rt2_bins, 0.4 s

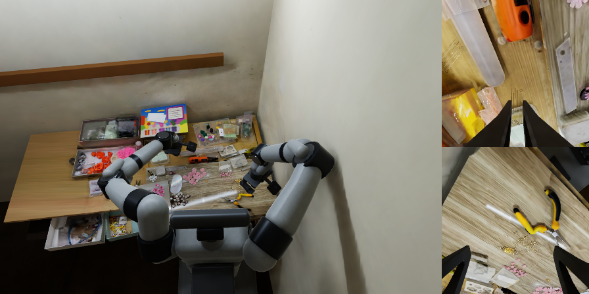R 297 -176 120, -2 0 -100, -71 70 1, 89. L 505 188 42, 1 0 -100, -98 19 -1, 12. Camera -188 -23 1191, 54 -1 -84, -2 -100 0

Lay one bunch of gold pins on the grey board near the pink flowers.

0 128 128 128 128 128 128 3 127 127 128 128 128 127 231
